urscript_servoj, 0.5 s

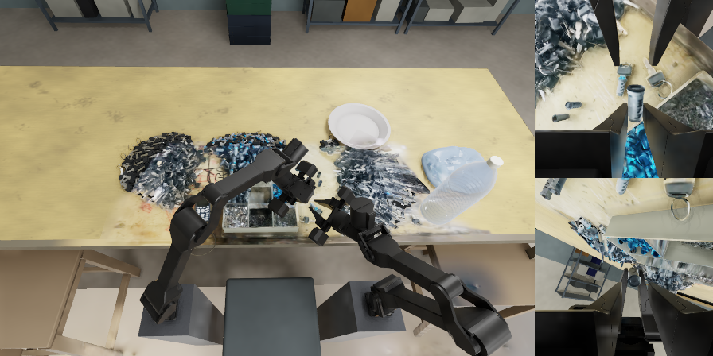R joints 25 61 17 19 -14 150, 273 -133 116, 68 60 -42, -73 59 -35, 23. L joints -46 125 107 -51 22 84, 309 -98 101, -3 -50 -86, -72 60 -33, 11. Camera -121 38 908, 53 -3 -85, -2 -100 2
servoj([0.4354, 1.0725, 0.2920, 0.3365, -0.2525, 2.6255]) # right
rq_move(186) # right
servoj([-0.8003, 2.1811, 1.8736, -0.8843, 0.3791, 1.4655]) # left
rq_move(222) # left

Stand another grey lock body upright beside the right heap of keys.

servoj([0.4391, 1.1110, 0.3102, 0.3510, -0.2533, 2.6154]) # right
rq_move(185) # right
servoj([-0.8061, 2.1927, 1.8953, -0.8932, 0.3809, 1.4711]) # left
rq_move(238) # left
